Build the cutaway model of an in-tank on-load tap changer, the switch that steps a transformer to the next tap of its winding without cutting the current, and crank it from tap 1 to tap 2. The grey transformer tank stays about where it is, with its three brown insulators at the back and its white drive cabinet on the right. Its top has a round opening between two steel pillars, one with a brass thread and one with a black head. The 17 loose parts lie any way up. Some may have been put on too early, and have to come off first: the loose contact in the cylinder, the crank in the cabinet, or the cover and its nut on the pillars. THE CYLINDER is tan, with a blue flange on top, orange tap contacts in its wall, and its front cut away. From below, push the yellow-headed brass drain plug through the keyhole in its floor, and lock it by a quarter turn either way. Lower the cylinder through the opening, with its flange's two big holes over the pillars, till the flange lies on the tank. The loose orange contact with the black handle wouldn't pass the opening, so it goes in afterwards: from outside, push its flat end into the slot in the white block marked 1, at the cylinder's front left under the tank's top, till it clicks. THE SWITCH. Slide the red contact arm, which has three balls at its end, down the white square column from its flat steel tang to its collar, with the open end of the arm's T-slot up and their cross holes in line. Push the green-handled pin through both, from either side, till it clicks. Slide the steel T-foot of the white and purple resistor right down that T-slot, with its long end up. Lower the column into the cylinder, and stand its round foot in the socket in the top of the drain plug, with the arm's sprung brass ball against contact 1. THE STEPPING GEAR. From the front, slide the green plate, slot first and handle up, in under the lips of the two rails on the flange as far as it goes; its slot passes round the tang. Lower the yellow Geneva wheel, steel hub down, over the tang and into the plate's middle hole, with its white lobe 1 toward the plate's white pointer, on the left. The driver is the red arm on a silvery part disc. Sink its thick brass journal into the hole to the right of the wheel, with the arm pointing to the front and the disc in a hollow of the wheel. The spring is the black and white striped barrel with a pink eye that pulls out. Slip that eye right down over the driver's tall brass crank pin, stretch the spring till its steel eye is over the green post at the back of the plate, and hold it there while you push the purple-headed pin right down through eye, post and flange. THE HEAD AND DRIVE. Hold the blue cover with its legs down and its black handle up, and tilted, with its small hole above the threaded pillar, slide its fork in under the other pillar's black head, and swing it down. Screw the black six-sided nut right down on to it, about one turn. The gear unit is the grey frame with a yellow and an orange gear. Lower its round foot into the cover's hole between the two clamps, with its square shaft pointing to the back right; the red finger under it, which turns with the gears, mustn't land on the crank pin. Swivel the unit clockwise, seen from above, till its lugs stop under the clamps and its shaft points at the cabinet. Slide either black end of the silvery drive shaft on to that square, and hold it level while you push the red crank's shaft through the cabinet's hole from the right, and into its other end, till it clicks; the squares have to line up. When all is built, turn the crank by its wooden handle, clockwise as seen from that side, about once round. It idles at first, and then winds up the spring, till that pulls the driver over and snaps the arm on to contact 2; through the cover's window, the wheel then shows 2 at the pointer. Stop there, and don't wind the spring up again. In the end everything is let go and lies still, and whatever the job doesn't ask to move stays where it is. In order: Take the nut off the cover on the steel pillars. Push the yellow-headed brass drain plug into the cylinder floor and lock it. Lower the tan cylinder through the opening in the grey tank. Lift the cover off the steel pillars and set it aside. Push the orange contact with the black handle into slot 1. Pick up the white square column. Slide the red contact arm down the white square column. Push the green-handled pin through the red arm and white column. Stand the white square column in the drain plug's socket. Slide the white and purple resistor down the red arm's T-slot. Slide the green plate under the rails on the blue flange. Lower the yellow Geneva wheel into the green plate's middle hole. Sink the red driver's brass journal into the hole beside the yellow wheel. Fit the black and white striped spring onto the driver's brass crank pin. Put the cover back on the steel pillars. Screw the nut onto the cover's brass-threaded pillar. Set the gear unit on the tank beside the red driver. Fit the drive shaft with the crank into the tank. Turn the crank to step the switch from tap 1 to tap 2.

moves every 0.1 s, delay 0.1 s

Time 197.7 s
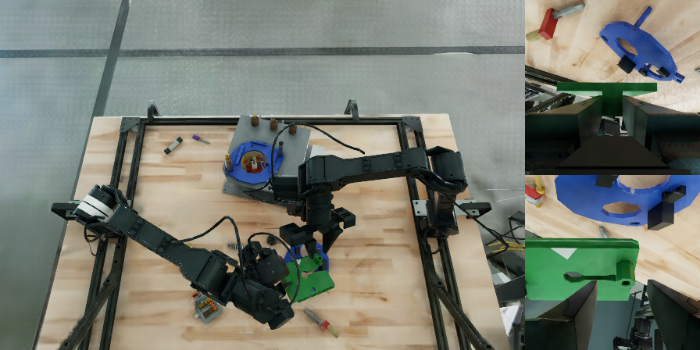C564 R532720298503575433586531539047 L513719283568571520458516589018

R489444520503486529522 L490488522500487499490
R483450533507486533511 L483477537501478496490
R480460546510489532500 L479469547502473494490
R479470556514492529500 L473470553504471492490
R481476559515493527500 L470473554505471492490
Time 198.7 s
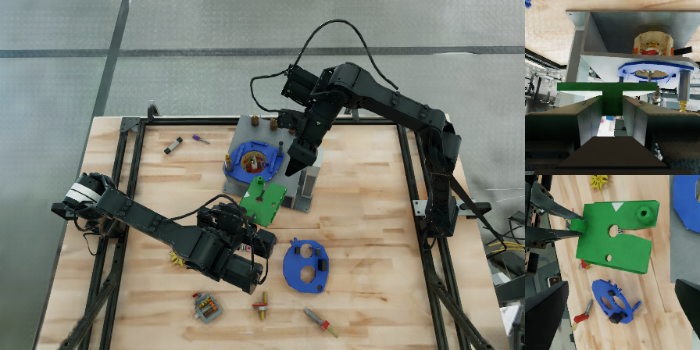C564 R513693346456578455518556581079 L489713322537556574408510538018

R471533550516488511500 L477535531508488507490
R476531538513490507500 L489521524505494504490
R483523528510492505500 L498511516
R492510514505496503500 L502503508
R498503505 L501501502
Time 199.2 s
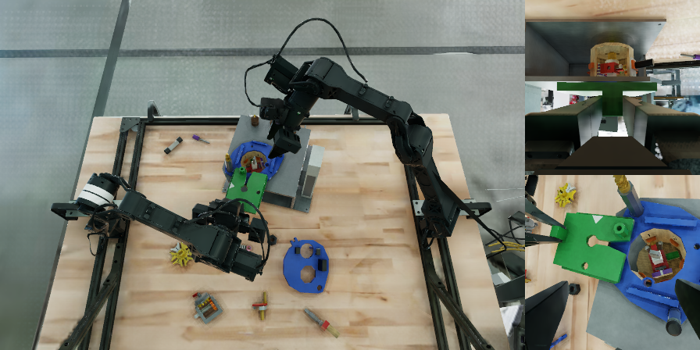C564 R501707365451579464495539592079 L482725333522552583403500525018

hold
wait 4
L501501502
L501502504500499500490
L501502503
L501502503
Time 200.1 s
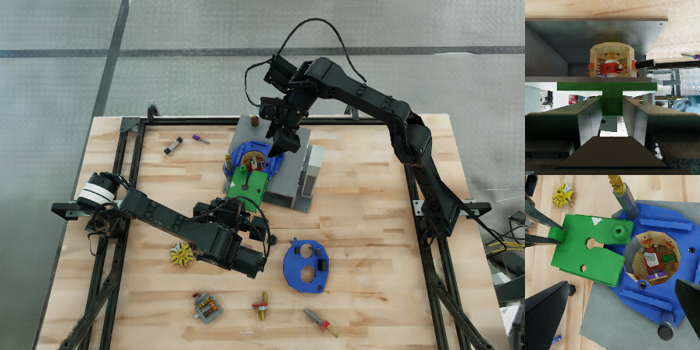C564 R501708366450579464494539592079 L482725335521552583403499525018

L502501504501500499490
L501501503
L501501503
L501500504
L501500505
